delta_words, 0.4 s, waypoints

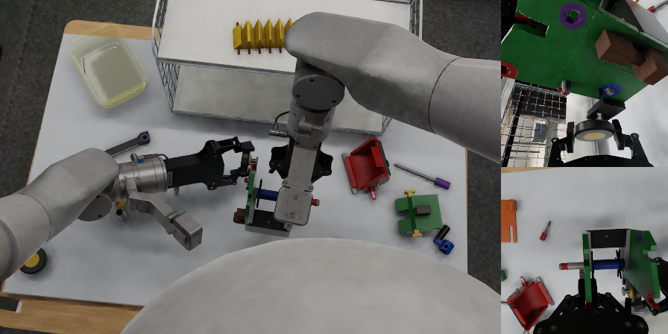R 70 866 269, -4 97 -25, -99 0 16, 6. L -13 947 331, 93 25 27, -9 87 -49, 47. Camera 1021, 0 95 32, 100 0 0

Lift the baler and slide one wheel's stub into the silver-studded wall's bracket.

R right 0 close 6 L left 1 near 8 tipaway 0 close 13
